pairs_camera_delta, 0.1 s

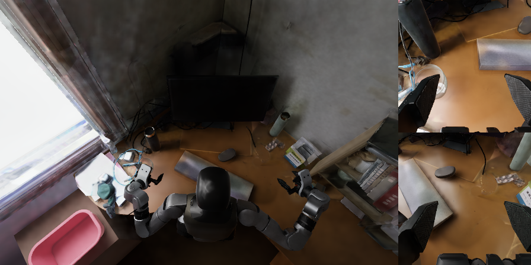R 396 199 954, -42 -39 82, 90 -31 31, 82. L -213 184 1018, 38 -36 85, 89 40 -22, 82. Camera 1164, 2 -47 -88

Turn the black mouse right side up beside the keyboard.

R: position x=-31 y=+1 z=+63 rotation rx=+0.7 ry=-10.3 rz=-0.6
